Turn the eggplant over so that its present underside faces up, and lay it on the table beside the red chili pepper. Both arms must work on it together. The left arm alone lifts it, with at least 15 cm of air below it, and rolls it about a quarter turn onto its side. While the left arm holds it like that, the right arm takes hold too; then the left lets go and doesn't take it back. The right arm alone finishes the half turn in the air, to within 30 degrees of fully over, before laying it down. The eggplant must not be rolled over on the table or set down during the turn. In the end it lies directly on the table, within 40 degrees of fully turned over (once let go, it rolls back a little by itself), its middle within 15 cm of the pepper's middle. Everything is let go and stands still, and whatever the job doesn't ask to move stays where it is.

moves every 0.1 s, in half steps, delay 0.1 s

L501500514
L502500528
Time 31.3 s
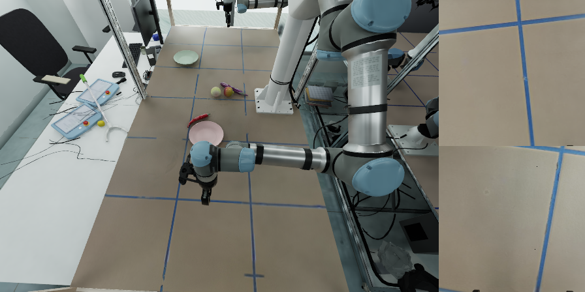C556 R523702705505600496489504599088 L494699315503600498515501599087

L507500560
L510500587
L513502627
L516502657
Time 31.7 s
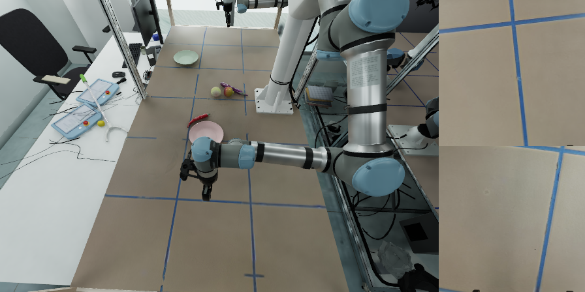C556 R523702705505600496489504599088 L495699323503600498515501599087

L520502685500504500500
L522502705
L525502717500510500500
L526500723500512502500
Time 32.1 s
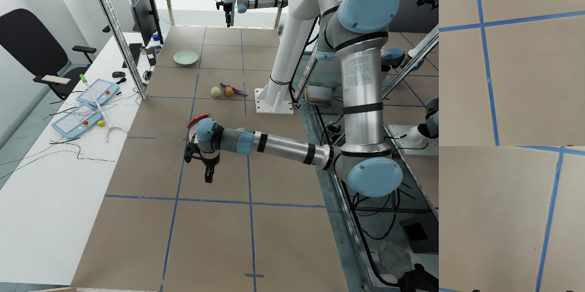C556 R523702705505600496489504599088 L497699345503600498516502599087

L526500725502514502500
L526500727502516502500
L526500727502516502500
L526502729502518502500
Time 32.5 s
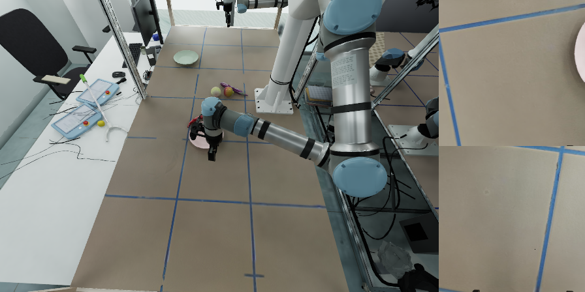C556 R523702705505600496489504599088 L500700372503600498522501598087

L528502726502518502500
L528502728502518502500
L528502728502518500500
L528500728502516500500
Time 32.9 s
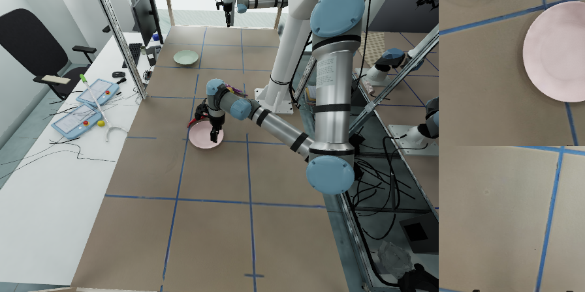C556 R523702705505600496489504599088 L503700399502600498529501596087

L528500726502516500500
L528500726500516502500
L528502726500518502500
L528502726500518502500
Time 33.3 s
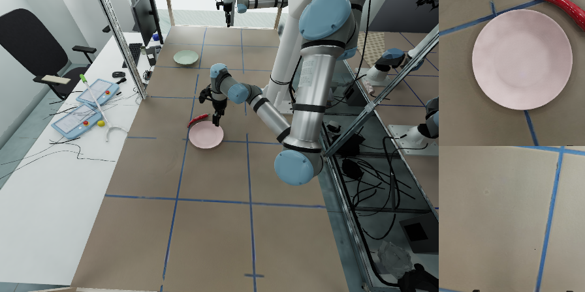C556 R523702705505600496489504599088 L506700426502600498536501593087

L528502728502518502500
L528504726502518500500
L528504726502516500500
L528506726502516500500
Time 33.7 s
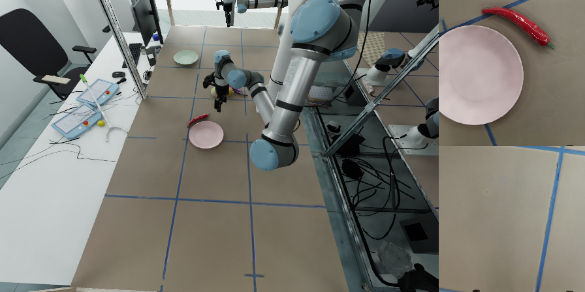C556 R523702705505600496489504599088 L509701453501600499543500590087

L528506726500516500475
L526506727500516502475
L526508727500518502475
L528508726500518502490
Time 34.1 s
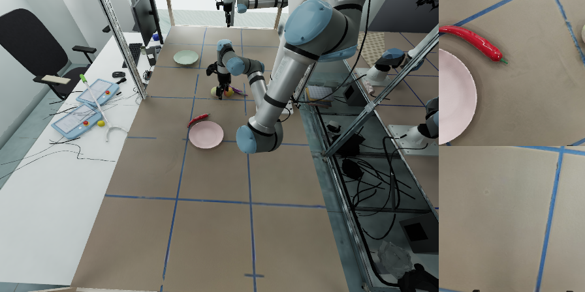C556 R523702705505600496489504599088 L512702480501600499549500587074

L528512726502518502489
L528514726502518500500
L528518726502516500500
L528522726502516500500
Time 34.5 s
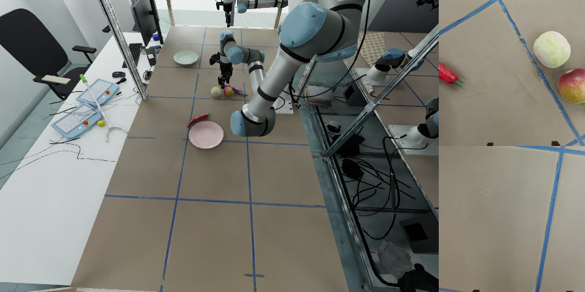C556 R523702705505600496489504599088 L515704506501600499555500584063

L528528726502514500500
L528536724500512500500
L527556716500510500500
L525574711500508502500
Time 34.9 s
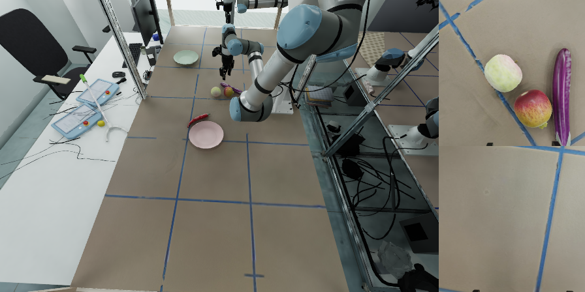C556 R523702705505600496489504599088 L518708533501600500559500580063

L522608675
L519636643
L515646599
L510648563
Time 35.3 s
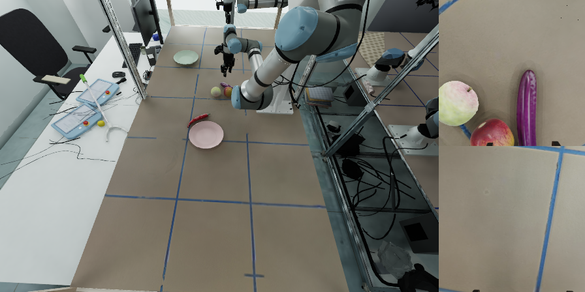C556 R523702705505600496489504599088 L520722553500600499561501579063

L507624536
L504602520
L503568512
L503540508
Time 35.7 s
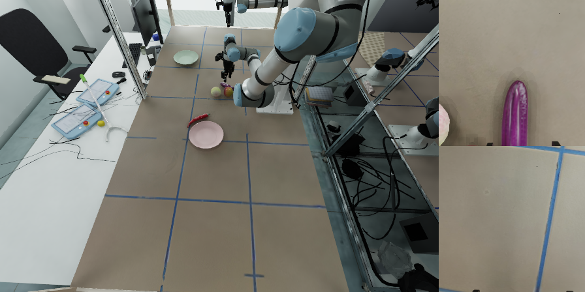C556 R523702705505600496489504599088 L521736557500600499561501579063

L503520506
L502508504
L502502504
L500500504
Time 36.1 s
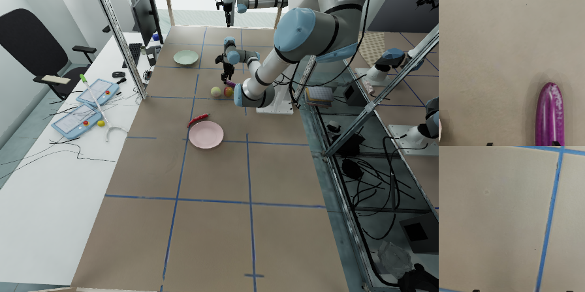C556 R523702705505600496489504599088 L521739557500600499561501579063

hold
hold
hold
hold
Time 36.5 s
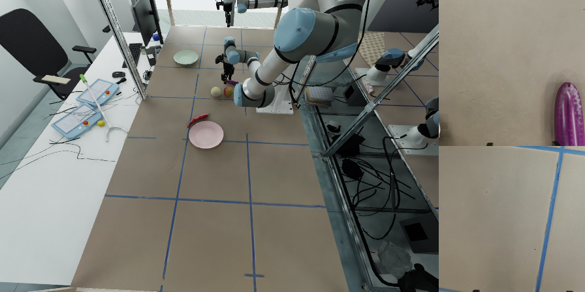C556 R523702705505600496489504599088 L521739558500600500561500579063

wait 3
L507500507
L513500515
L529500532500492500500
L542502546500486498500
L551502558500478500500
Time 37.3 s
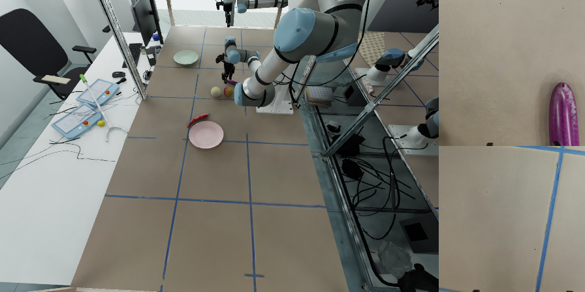C556 R523702705505600496489504599088 L523739560500600500560500580063

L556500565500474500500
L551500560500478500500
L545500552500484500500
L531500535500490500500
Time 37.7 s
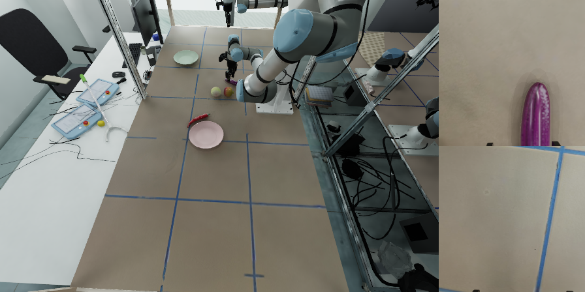C556 R523702705505600496489504599088 L529739567500600500552500585063

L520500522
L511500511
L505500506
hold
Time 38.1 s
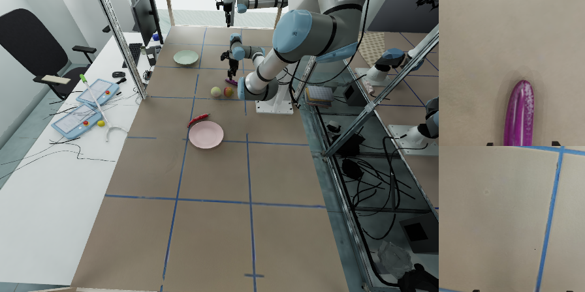C556 R523702705505600496489504599088 L532739570500600500550500586063

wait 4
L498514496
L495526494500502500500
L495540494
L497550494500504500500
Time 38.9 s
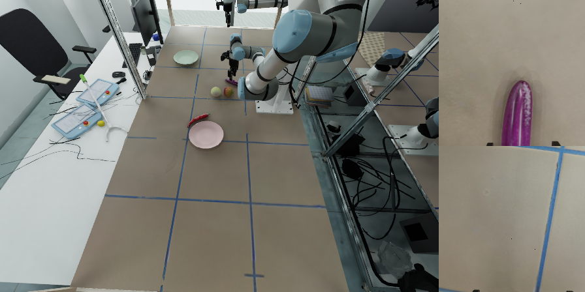C556 R523702705505600496489504599088 L532740570500600500550500586063

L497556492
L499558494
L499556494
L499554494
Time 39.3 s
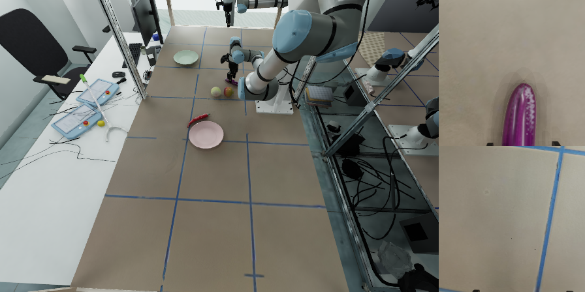C556 R523702705505600496489504599088 L531746570500600500551500586063

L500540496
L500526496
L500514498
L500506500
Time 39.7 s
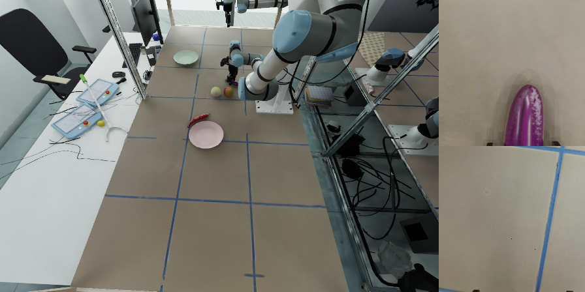C556 R523702705505600496489504599088 L531751569500600500552500586063

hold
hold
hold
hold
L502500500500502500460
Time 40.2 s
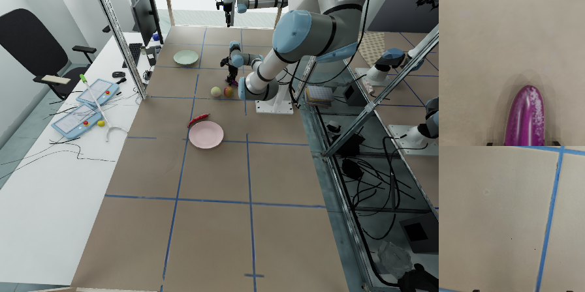C556 R523702705505600496489504599088 L531751569500600500552500586063

L500500500500502500460
L500500500500500500460
hold
L500500500500500500460
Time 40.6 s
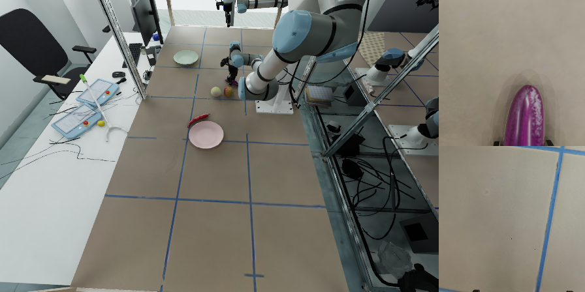C556 R523702705505600496489504599088 L531751570500600500552500585037

L500498498500500500463
L500498498500500500465
L500498498500500500465
L500500498500500500465
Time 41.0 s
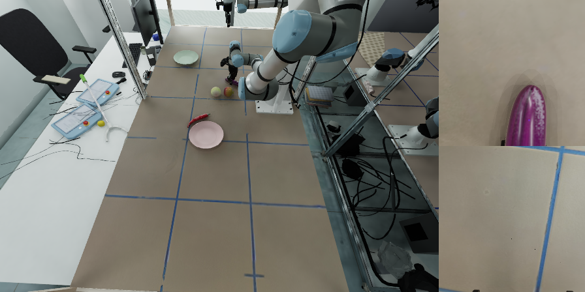C556 R523702705505600496489504599088 L531751570500600500552500585035

hold
L500502496
hold
hold
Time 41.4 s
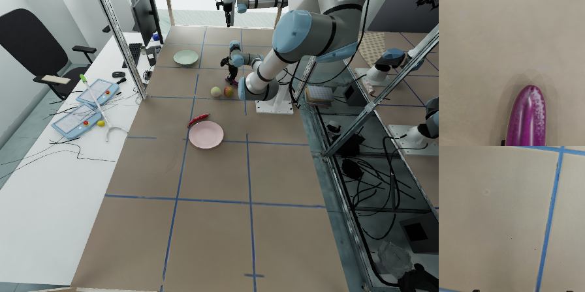C556 R523702705505600496489504599088 L531751569500600500552500585035

R497492488 L500488500
R494484476 L500474500
R489468449 L498444500
R483456423 L496416500
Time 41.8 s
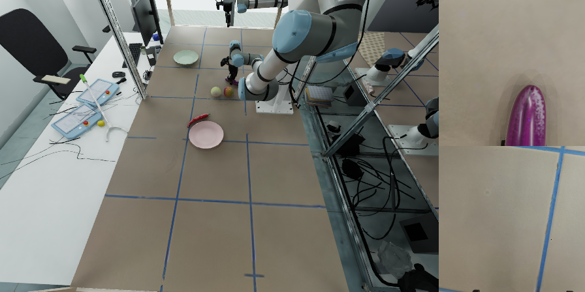C556 R523701704505600496490504599088 L532749569500600500552500585035

R478440386496500500500 L490378497500496500490
R475428356494500501500 L486348495500492500490
R475424330476502500500 L481328492508484495490
R475424311458504500500 L477316488517476492490
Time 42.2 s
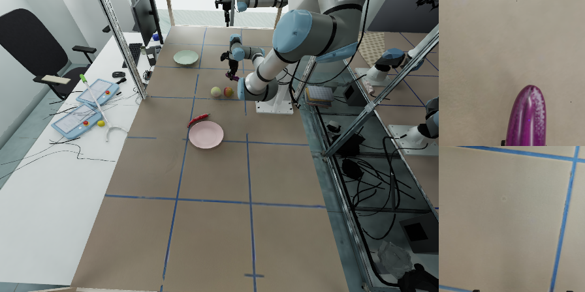C556 R520693690505600495490506599088 L531735569500600500551500586035

R479428303440506499500 L475334488533476485490
R480432301430506498500 L475354490548476480490
R483440305426506499500 L475374490560478477490
R485444313426506499500 L475386492568480474490
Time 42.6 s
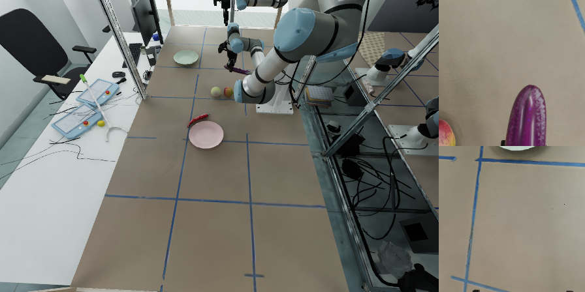C556 R517685666504595470492530595088 L528716568506599515541484590035

R491454336432506498500 L473392490570482474490
R497462358440504497500 L473396490572482476490
R502470381449502496500 L471398489574482477490
R505478399457502496500 L469398487574482477490
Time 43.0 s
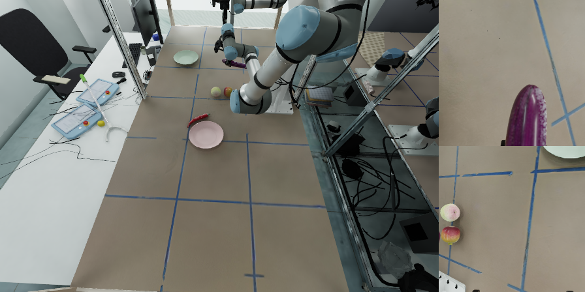C556 R515680647502584445495555583088 L525703567513589544531454583035

R506482409462502497482 L464400483576484479490
R506484413462502497482 L462402481577484481490
R505484403458502498482 L460404477577484483490
R503482393454502498490 L456410476577484483490
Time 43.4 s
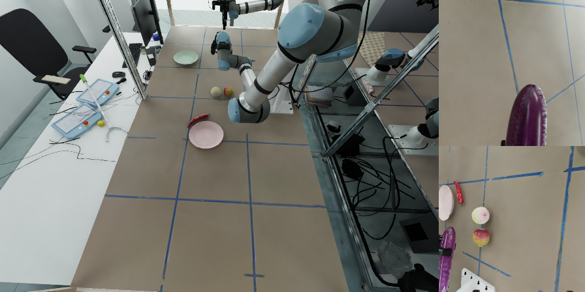C556 R515677636502574433496567574074 L520692566516569570520428566035

R500480365442504499500 L451412472577482485490
R498476338432506498500 L447414471577482485490
R498474315421506497500 L443418467577482487490
R500472301415506495500 L439422465577482489490
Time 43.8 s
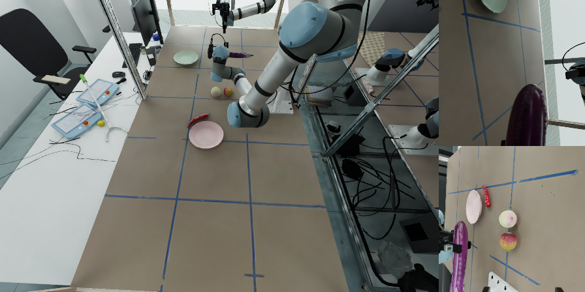C556 R514676620500558418497582558069 L515681564513542590511410541035

R502472299411506496500 L435428464576484491490
R502472299413506496500 L432436462576484491490
R501476303415506497500 L432442462568488494490
R499480307417506497500 L430450462562490495490
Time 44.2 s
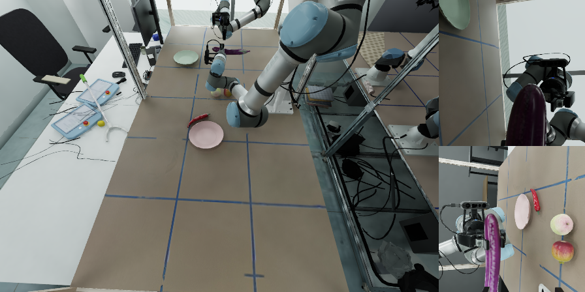C556 R514673596498525403498597525069 L507673559507512599506401512035

R498484321430506498500 L435464464546494496490
R497488336444506497500 L439474467534496497490
R498492368462504497500 L456482476520498498490
R499496394476502498500 L471488485512498499490
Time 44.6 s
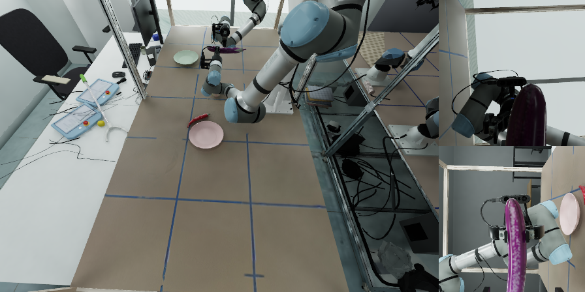C556 R513671575496498400499600498069 L500670555505494600504400494035

R500498430486502499500 L483492491506498499490
R500500456492500499500 L490494497
R500500476 L494494499
R499500488 L496496500
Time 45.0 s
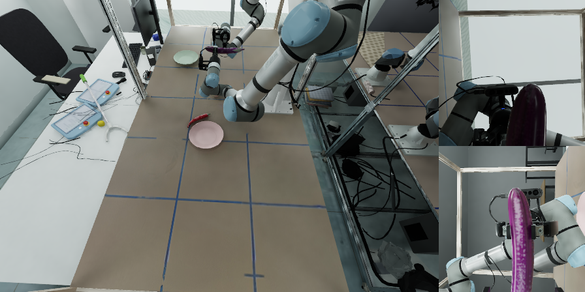C556 R513671567496492400500600492069 L498669554504492600504400492035

R499500494 L496496500
L498496502
hold
hold
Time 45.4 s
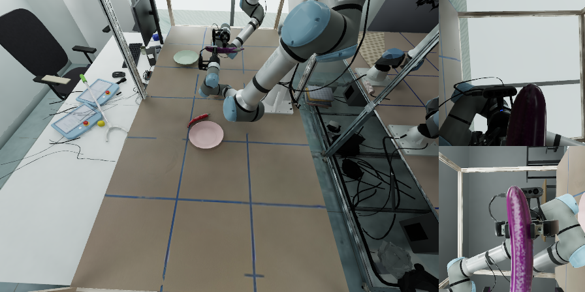C556 R513671566496491400500600491069 L497669554504491600504400491035

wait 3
R499500488
R498498476
R497496446500500502500
R495492422
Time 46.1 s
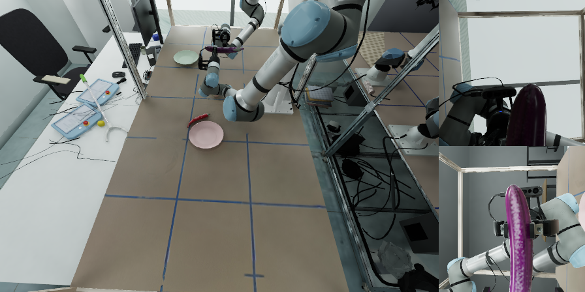C556 R513671564496491400500600491069 L497669554504491600504400491035

R496490408
R496488404
R496490414
R497492426
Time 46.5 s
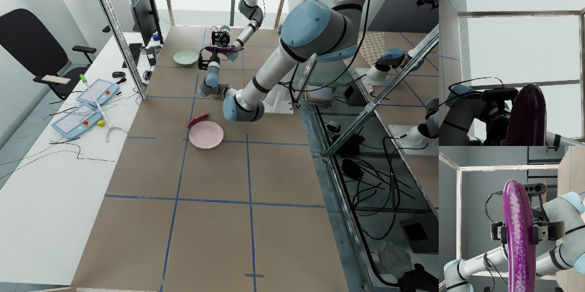C556 R512670554496491400500600491069 L497669554504491600504400491035

R497494448500500502460
R499496468500500502460
R500498482500500502460
R499498492
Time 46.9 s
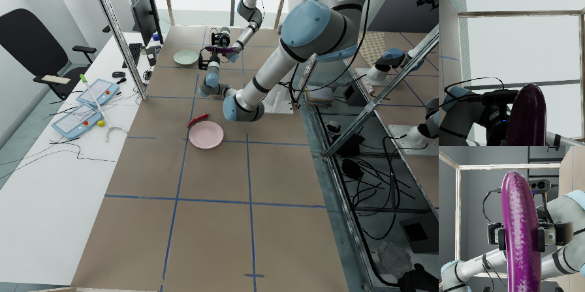C556 R512669548496491400499600491056 L498669554504491600504400491035

R500500496500500500460
R500500498500500500460
R500498498500500500468
R500498498500500500468
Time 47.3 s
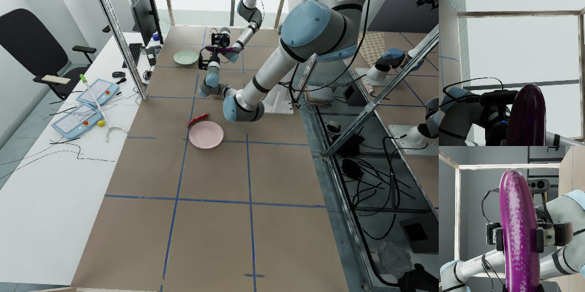C556 R512669547496491400499600491032 L498668554504491600504401491035

R500498498500500500468
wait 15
L500504500
L500504500
L500504500498500500540
L500504500498500500540
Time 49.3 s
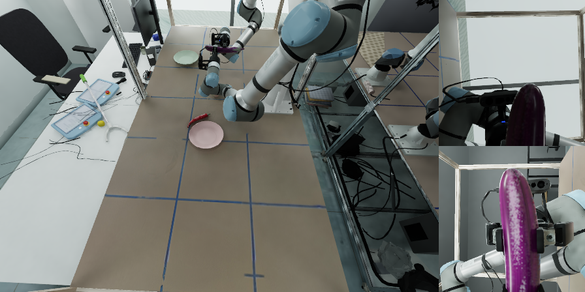C556 R512669547496491400499600491032 L498668554504491600504401491035

L500504498498500500540
L500506498500500500540
L499504486500500500540
L498502476500500500530
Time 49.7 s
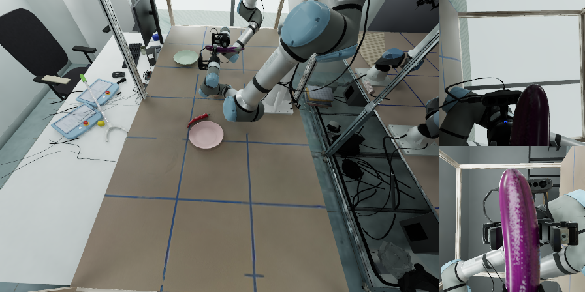C556 R512669547496491400499600491032 L498669554504491600504400491072

L496504450500500500515
L495504426500500500512
R489502489 L492504390500500500508
R480502480504500500490 L492504362
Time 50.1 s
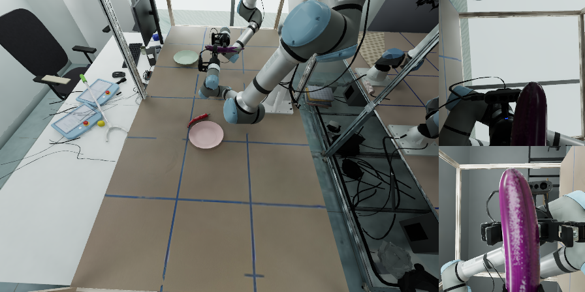C556 R512669547496491400499600491032 L497670548504492600504400492087

R464502457514500499490 L491504334
R450502436524498500490 L492504316
R439506419542496498490 L490502302
R430508408556494499490 L492502296
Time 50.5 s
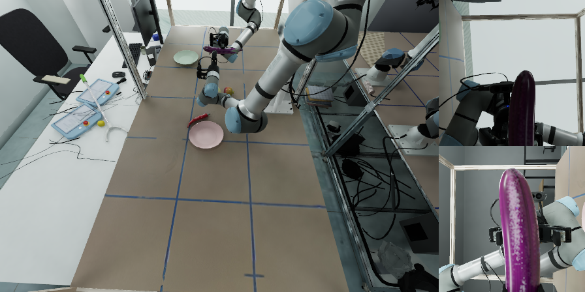C556 R507669542496498400499600498032 L496671528504492600504400492087

R425508400566490498490 L492500292
R423508396574488499490 L492500292
R420512395578486499490 L492500298
R420514395580486499490 L493498304
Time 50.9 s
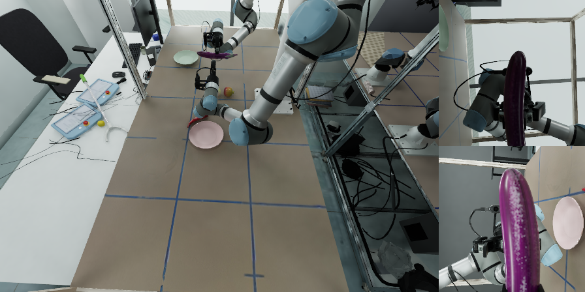C556 R497671529499526404499596526032 L495671503504492600504400492087

R422518394580486501490 L492498324
R424522394580486501490 L494498344
R427530396581486503490 L495498378
R429536398581486503490 L496498404
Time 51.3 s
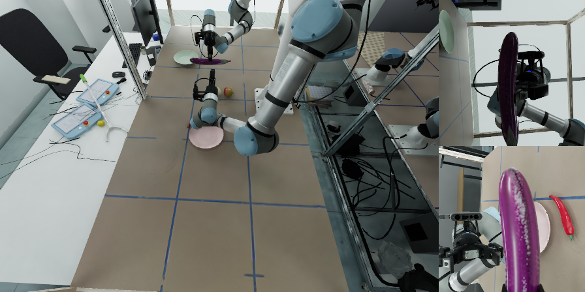C556 R487675516503557418497582557032 L495671482504492600504400492087

R431548402581486505490 L497498438
R435556405581486505490 L497496462
R442574411581484505490 L498498478
R446586416581484507490 L497498488
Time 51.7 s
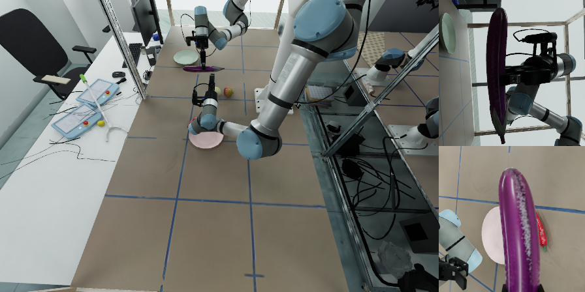C556 R477681504505581442492558581032 L494671475504492600504400491087

R453598426581484509490 L497498494
R460606435581484511490
R467622445581484511490
R472636452579484513490
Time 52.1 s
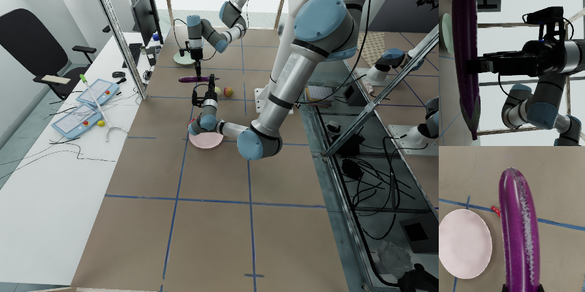C556 R471693495504596473485528595032 L494671474504492600504400491087

R478662458561486511490
R485684463545486508490
R491700471526490504490
R494712476514492503490
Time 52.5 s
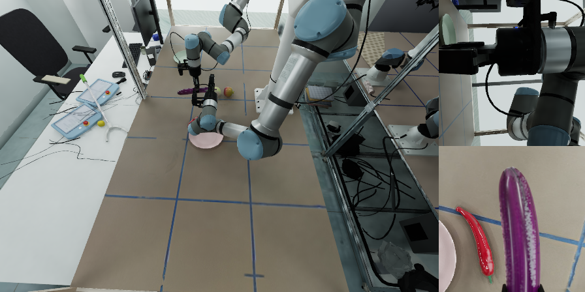C556 R467713491500600497479503598032 L494671474504492600504400491087

R498700482506496501490
R503688488
R505654490
R507626491
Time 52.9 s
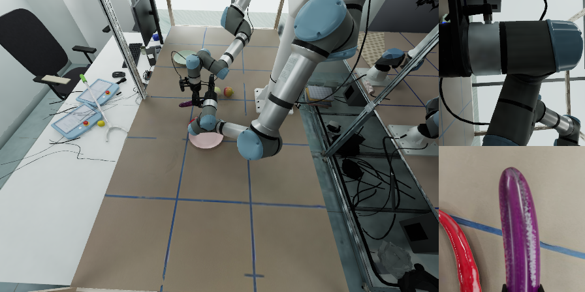C556 R466737490500600501478499598032 L494671474504492600504400491087

R507590493
R507564493
R505540493
R505522493
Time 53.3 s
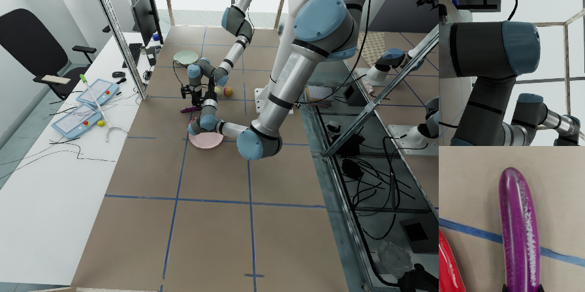C556 R466748490500600501478499598032 L494671474504492600504400491087

R505512493
R500500500
hold
hold
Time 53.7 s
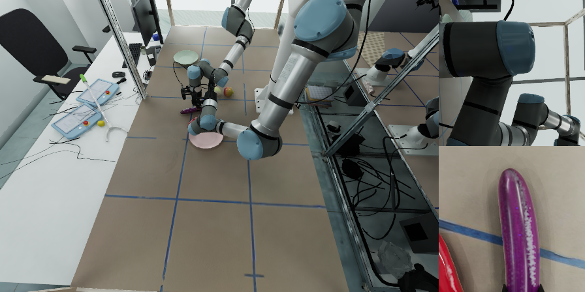C556 R466748490499600500478500598031 L494671474504492600504400491087

hold
R500500500500500500536
R500500500500500500536
R500500500500500500536
R500498500500500500536
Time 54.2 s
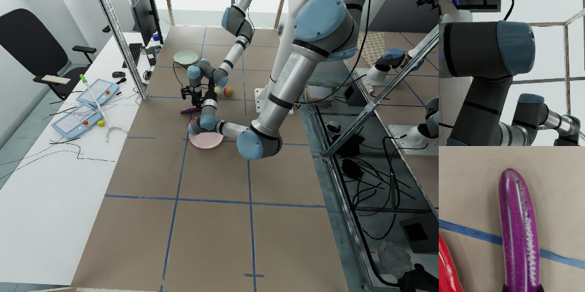C556 R466748490499600500478500597039 L494671474504492600504400491087

R500486500500500500529
R502472498500500500514
R502444498
R500420498
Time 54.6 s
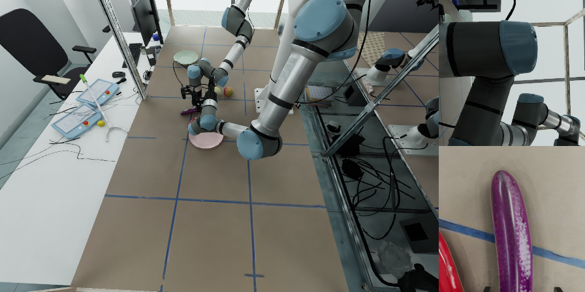C556 R466746490500600500478500597067 L494671474504492600504400491087

R500386500500500500520
R500360500500500500520
R500354500500500500520
R502356500500500500520
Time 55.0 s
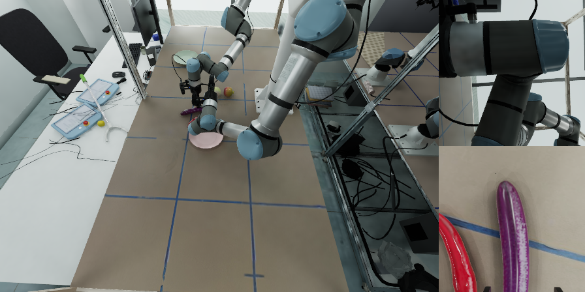C556 R466732489500600500478499597081 L494671474504492600504400491087

R502380500500500500506
R502402502
R500434502
R500460500
